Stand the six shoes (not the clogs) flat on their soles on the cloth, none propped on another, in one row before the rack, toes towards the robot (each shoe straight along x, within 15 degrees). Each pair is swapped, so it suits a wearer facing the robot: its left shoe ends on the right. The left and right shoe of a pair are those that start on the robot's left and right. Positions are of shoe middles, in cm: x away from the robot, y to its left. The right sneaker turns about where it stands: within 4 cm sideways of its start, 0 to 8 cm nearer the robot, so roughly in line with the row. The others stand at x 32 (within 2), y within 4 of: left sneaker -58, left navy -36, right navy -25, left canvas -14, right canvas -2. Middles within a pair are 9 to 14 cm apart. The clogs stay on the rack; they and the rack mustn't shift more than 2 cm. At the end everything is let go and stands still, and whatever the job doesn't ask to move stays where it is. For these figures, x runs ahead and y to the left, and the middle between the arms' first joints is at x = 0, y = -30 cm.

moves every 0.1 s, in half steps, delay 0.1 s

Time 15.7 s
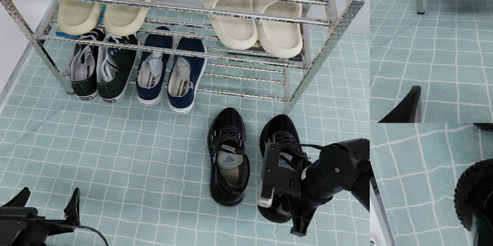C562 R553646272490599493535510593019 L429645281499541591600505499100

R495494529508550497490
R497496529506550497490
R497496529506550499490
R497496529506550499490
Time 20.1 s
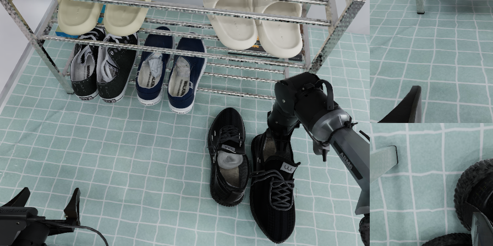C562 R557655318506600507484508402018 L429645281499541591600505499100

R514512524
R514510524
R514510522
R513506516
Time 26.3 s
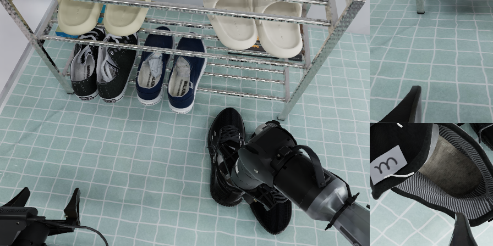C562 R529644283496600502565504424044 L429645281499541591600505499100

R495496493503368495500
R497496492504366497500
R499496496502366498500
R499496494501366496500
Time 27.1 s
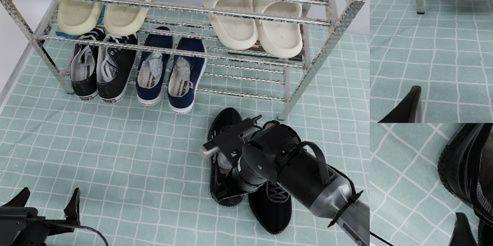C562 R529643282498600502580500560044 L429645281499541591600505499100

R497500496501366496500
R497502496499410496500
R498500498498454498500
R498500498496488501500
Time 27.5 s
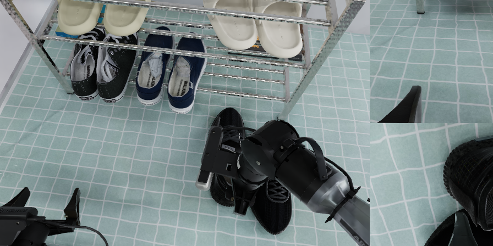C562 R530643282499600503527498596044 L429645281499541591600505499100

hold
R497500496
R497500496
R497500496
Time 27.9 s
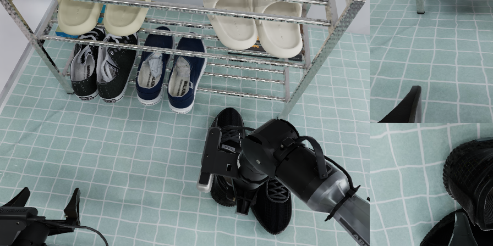C562 R530643282499600503524498597044 L429645281499541591600505499100

R497500496
R497502496
R497500496
R497500496
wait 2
R497526496493500497500
R499550496489502496500
R499564496491502495500
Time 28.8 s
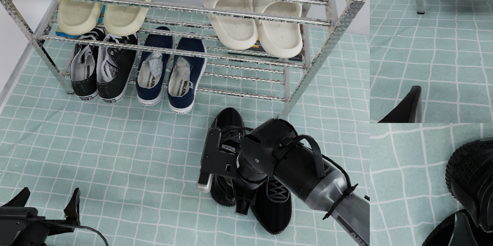C562 R530645282500600500525500597044 L429645281499541591600505499100

R499568496493500497500
R498566500
R496566503
R496546503
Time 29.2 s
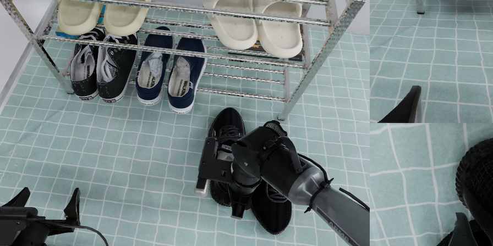C562 R530655281502600495525504597044 L429645281499541591600505499100

R498526502
R498510502502502500460
R498504500500502500460
R498504500500502500470
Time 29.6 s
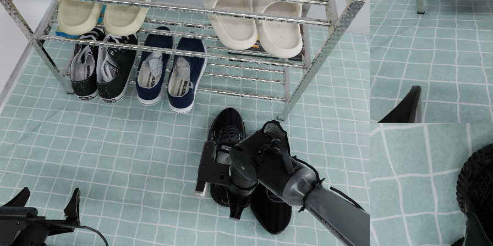C562 R530659281502600495525504597027 L429645281499541591600505499100

R500504502502500500477
R500504502502500500477
R498504502502500500477
R498484502
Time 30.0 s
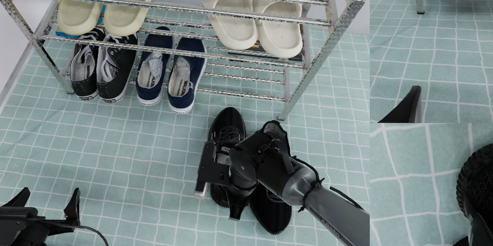C562 R530659281502600495525505597024 L429645281499541591600505499100

R498464500505500503490
R498434498509500507490
R496406499516500512490
R489382498525500516490
R487372496528500520490
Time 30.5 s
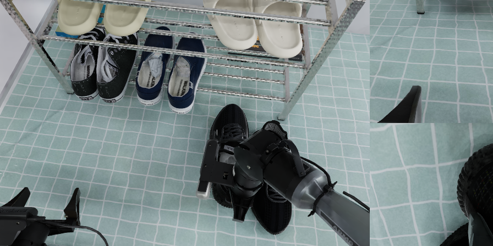C562 R531652279501600496525503597023 L429645281499541591600505499100

R489370494528502520490
R489368492528502522490
R489406496521502517490
R492442499514500510490
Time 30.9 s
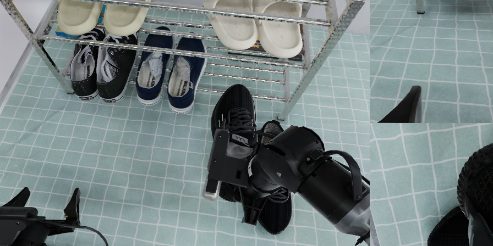C562 R530634278492599508525495597023 L429646281499541591600505499100

R492470503509500507490
R492478503507500505490
R490478504509500507490
R490478504509500507490
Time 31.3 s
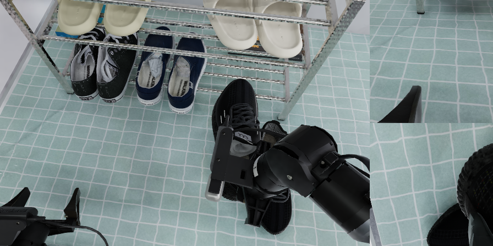C562 R530631278491599509525493597023 L429646281499541591600505499100

R492480503507500505490
R493480505507500505490
R493478505509500507490
R492478503507500505490
R490480504507500505490
R493478505509500507490
R493478505509500507490
R487476506506516509490
R483474509504532513490
R480472511505546517490
R480472513503548518490
R479468518505550517490
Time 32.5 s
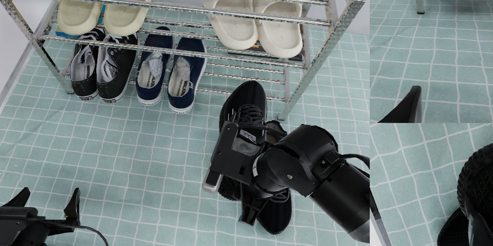C562 R529631278490599508541496591023 L429646281499541591600505499100

R477466520505548519490
R479468522505550519490
R482470523505550519490
R484470525505550517490
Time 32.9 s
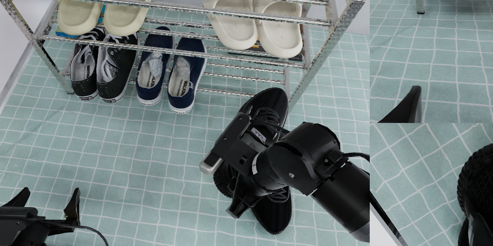C562 R527629278487599509564501577023 L429646281499541591600505499100

R486468527505548517490
R490470528505548517490
R495474529505548517490
R499476533505550515490
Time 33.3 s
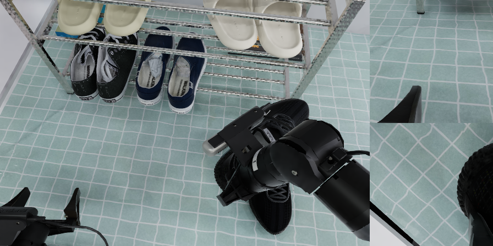C562 R526627280485598510582507557023 L429646281499541591600505499100

R502476534503550516490
R508478537503550516490
R510480539503550516490
R515482540502550514490
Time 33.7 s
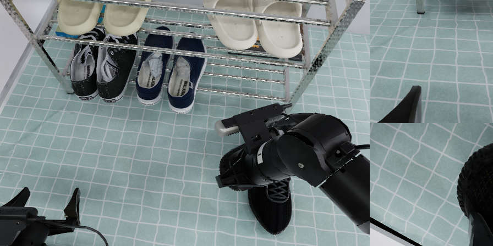C562 R528626283483598512594513532023 L429646281499541591600505499100

R517484540502550514490
R523484541502550514490
R527484542502550512490
R531484543504550512490
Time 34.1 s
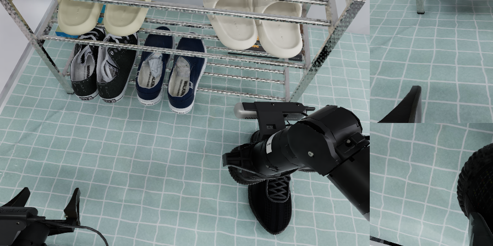C562 R532626288482597513598518504023 L429646281499541591600505499100

R533484543504550512490
R538484544504550510490
R542486544504550510490
R546486545504550510490
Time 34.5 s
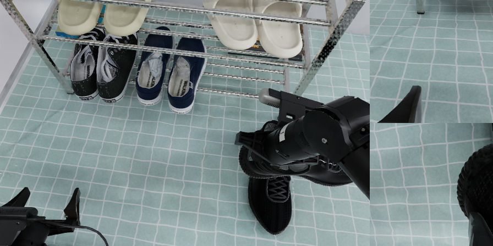C562 R537626293482597515595521476023 L429646281499541591600505499100

R550486544505552507490
R552486546505552507490 L505474505492496487500
R556486545505552507490 L510446511483492472500
R562486546505552505490 L515424518478488463491
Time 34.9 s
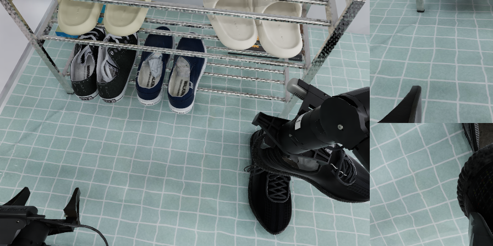C562 R545626298483597518583524450023 L430644281500544590600503499100

R565488548505552505490 L518418523477484457491
R568490546505552503490 L521424531475482458491
R570494543505552503490 L524428537473480458495
R572498541503552504490 L528434546471478460493
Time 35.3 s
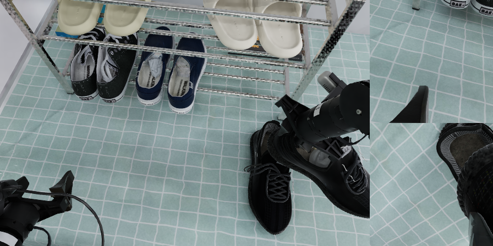C562 R555626304485597520564525428023 L432631285503555584598482508089

R572502541503550504490 L531438552471474462495
R550500530504534501490 L518460538482480477500
R547504529502534500490 L517466542483478481494
R552510530502538500490 L525466551478478479495
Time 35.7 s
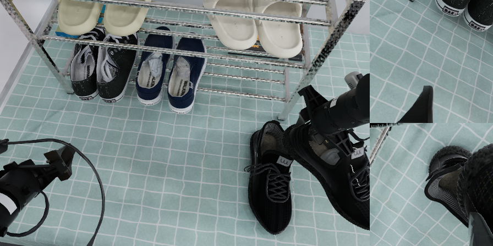C562 R564629309488597521544524414023 L437622292505565576591466523082

R545506525502532498490 L523470543483482483500
R545514525500534498490 L528472548483480483495
R547520527500536498490 L535478553481478481495
R541518526500532500490 L530482548483480483500
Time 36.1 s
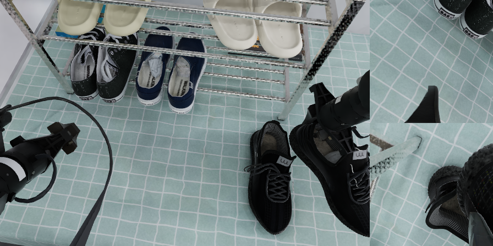C562 R570633312491598519528521406023 L441617300504572569584460537075

R541526528500534498490 L535486553483478483494
R539532530500536498490 L542492558481476483494
R533528529500532498490 L541492552483478485500
R532532531498534498490 L543500552483476485495
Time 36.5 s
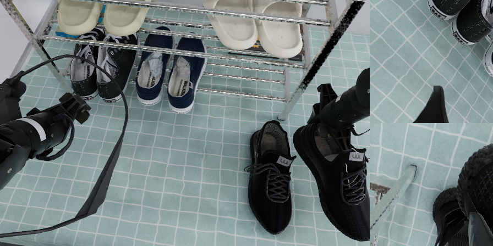C562 R576639315494599516509516402023 L447615310503579562574457551069

R528536534498534498490 L548504555482474487495
R526532532498530498490 L547504551484476488500
R521532531497528496490 L549512553484474488494
R519532529497526496490 L551518552482472491494
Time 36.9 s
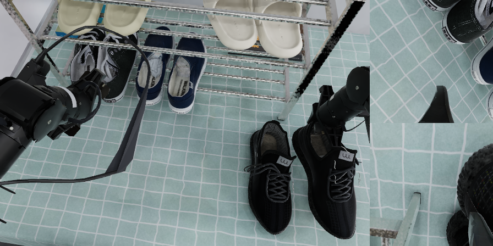C562 R579647319496599512492512401023 L455616319501584554563458565063

R517528528499522496490 L551520550485472492500
R514524522501516496490 L552528546485472492495
R511518516503508495490 L554534544485470494495
R508514513504504497490 L554538544485470494500
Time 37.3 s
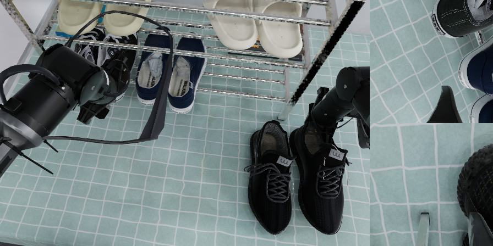C562 R580654322497600509482508402023 L465620328498589546550461577056

R508512511 L551538538487472496494
R507512507 L541534530489476498494
R507510503 L534526521494480499500
R507508503 L527520516494484499500
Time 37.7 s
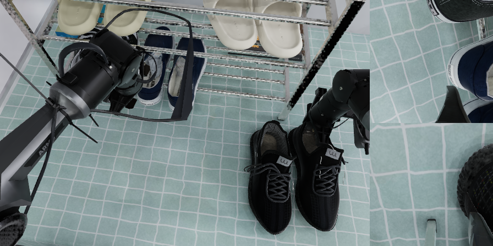C562 R581657324497599510481510402023 L473627335494592539537466586049

R507506503 L522516513496486501500
R507504503 L518512509496488501500
R506502501 L513510506496490501500
R506502501 L509506505496494501500
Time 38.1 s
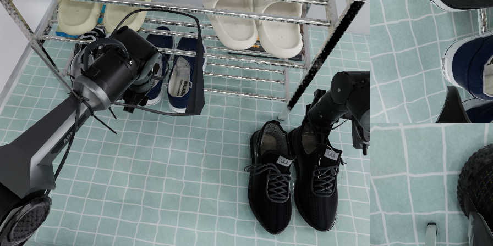C562 R581658324497599510481510402023 L477631338492593537531467589049

R506508499 L504502501
R506514499
R506518499 L501498496
R506520499 L501498496
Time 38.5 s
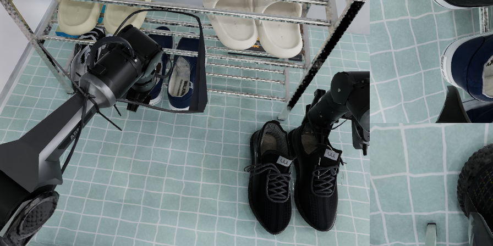C562 R581659324497599510481510402023 L478631338492593536529468590049

R506518499501500496523 L502498498
R506518499501500496523 L502498498
R506518499501500496518
R506518499
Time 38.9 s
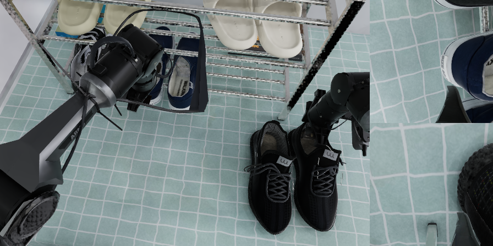C562 R581659324497599511480510403043 L478631338491593536529468590049

R506518499
R506518499
R506518499
R506518499
R504518499
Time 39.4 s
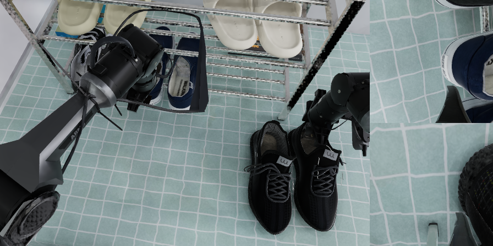C562 R581658324498599512480511403044 L478631338491593535529468590049

R504518497
R504518497
R504518497
R504518497
R504518497
R504518497
R504518497
R504518497
R504518497
R504518497
R504518497
R503496495 L497524505494498503500
R503474491 L491550510489496506500
R502448488 L490560512487496506500
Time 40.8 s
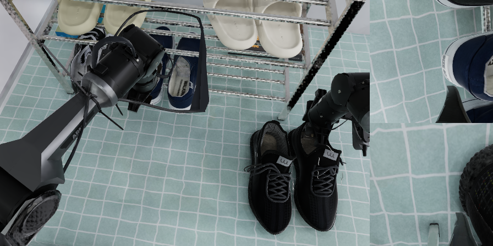C562 R581658324498599512480511403044 L478633338491593534529470591049

R502422486 L488556512487496504500
R500412486504498497500 L489542510490496504500
R507404481512498498523 L491536510492496501500
R516404475516498497523 L491536510492496501500
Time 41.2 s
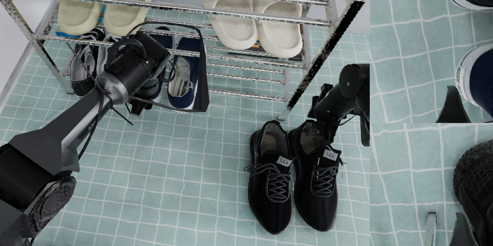C562 R582650323498599512480511403050 L477642340486595528529477593049

R520406472518498497512 L491536510492498501500
R527410469520500497524 L495528507492498501500
R531412467522500496523 L496518503
R533410466524500496512 L500506500
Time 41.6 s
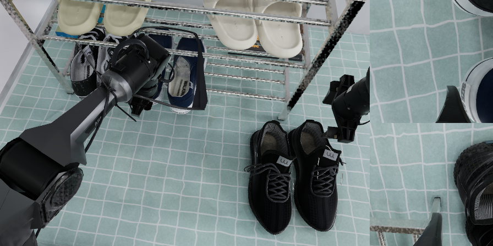C562 R584636319499598522480521404083 L476647341484596525527480594049

R524434476518498497500 L500504498
R514458488512498498500 L500502498498502498460
R505480495506498499500 L500502498498502498460
R500488498 L499504496498502498467
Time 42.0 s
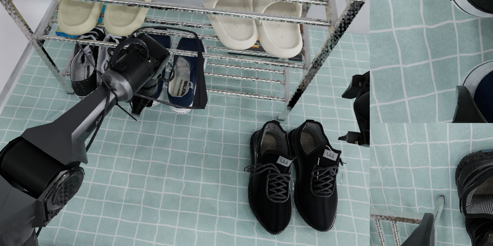C562 R588627316500596529480528406089 L476647342484596524527481594027

R500488498 L500500498500500498481
R500486498 L500492502504500497483
R500486500 L501490504504500497483
R500486500 L501490504504502497483
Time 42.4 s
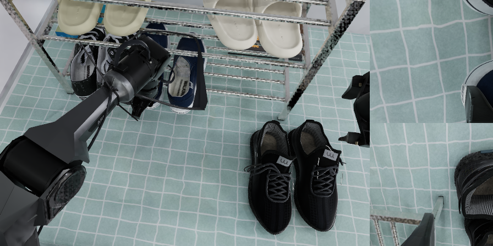C562 R588628316500596528481528406089 L475649340483596521527484595018

R500486500 L498478488
R500486500 L497466472503502495490
R500486500 L493466446501502494490
R500488500 L493466430503502491490
R498490500 L497470442507500491490
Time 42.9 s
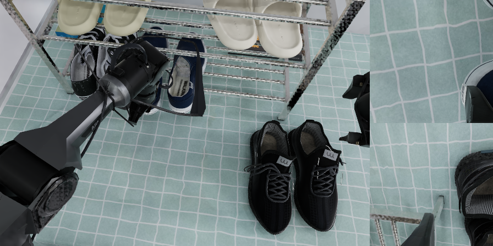C562 R588627316501596529481529406089 L474647334483597518529487595018

R498494500 L498472441509500490490
L498472438508500489490
L499472447508500489490
L499472445508500489490
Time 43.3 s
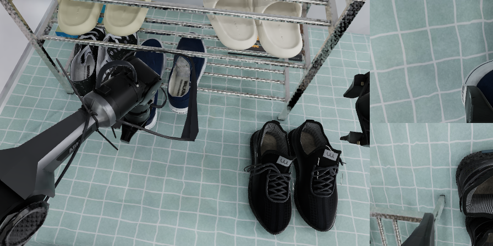C562 R588626316501595530481529406089 L472646321484597517529488595018

L501472447509500490490
L501472447509502490490
L503476469507500491490
L504478475507500491490
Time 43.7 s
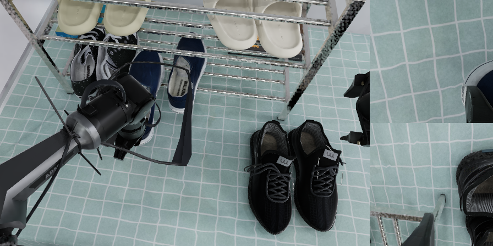C562 R588626316500595530481530406089 L471643312485597517530488595018

L503480479507500491490
L502480475507500491490
L503480479507500491490
L503482483507500493490
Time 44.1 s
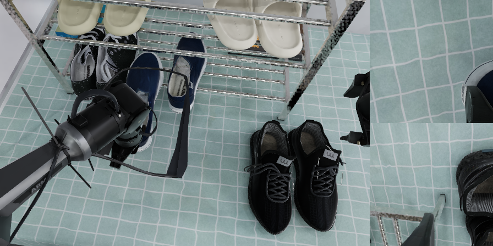C562 R588626316500595530481530406089 L470642307487598517530488595018

L504482487507500493490
L504484487507500493490
L504484487507500493490
L504484487507500493490
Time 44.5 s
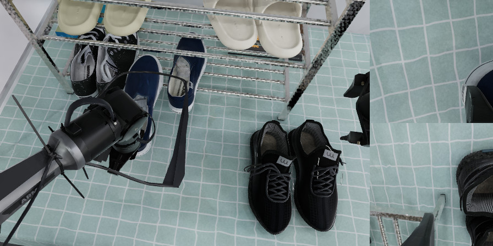C562 R588626316500595530481530406089 L470641304488598517530487595018

L503484495507500493490
L504486499507498493490
L505488503505498495490
L505488503505500495490
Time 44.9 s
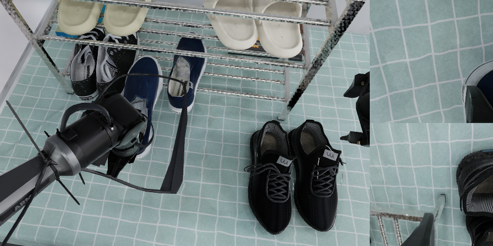C562 R588626316500595530481530406089 L470641302488598517530487595018

L505488503505500495490
L505488505505500495490
L505488505505500495490
L505488505505500495490
L505488505505500495490
L505488505507500495490
L505488505505500495490
L505490503505500495490
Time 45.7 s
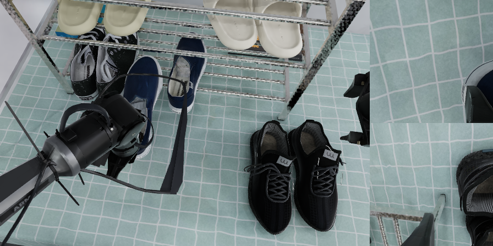C562 R588626316500595530481530406089 L470640302488598518530487595018

L503492506503500495490
L503492506503500495490
L503494506
L503492506
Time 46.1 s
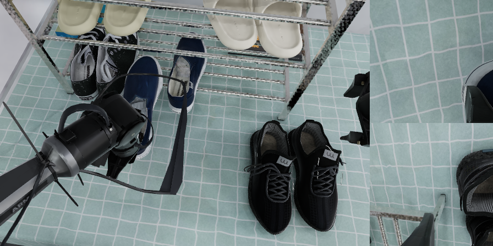C562 R588626316500595530481530406089 L470640302489598518529486595018

L503492506
L503492506
L503492506
L503492506
L501492506
L501494506
L501496506
L503498506
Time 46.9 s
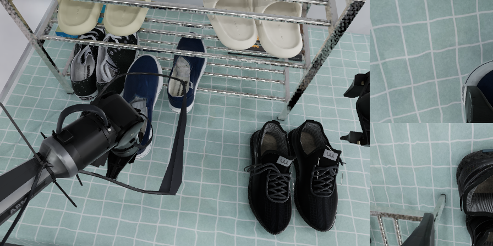C562 R588626316500595530481530406089 L470640302490598518529486594018

L503498504
L501498504
L501498504
L501498506
L501498504
L501498504
L501498504
L501498504
L477496485500512500490
L454494467498522502490
L454496465496522503490
L448498458495528505490
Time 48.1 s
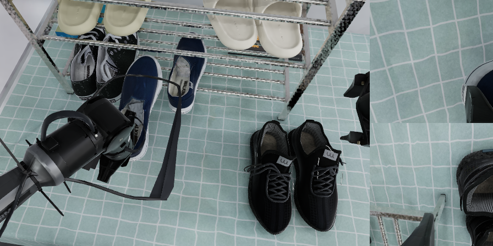C562 R588626316500595530481530406089 L467638299491598519535485592018

L443500451493532505490
L455502461493526505490
L457502460492530503490
L454500457492534503490
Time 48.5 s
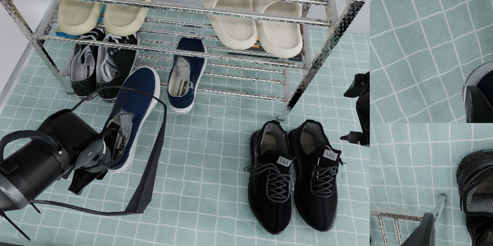C562 R588626316500595530481530406089 L458637293493598518549488586018

L454500453491542506490
L458500454491546506490
L471502462491550506490
L483504468490552504490
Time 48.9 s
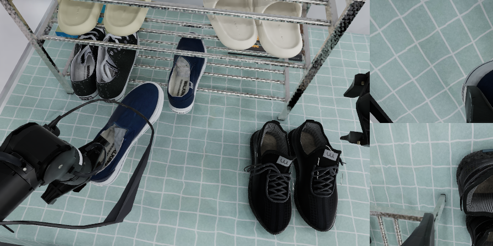C562 R588626316500595530481530406089 L451636286495599516567491574018

L499504480490552504490
L510506486492552501490
L522506496494552501490
L531506503494552499490
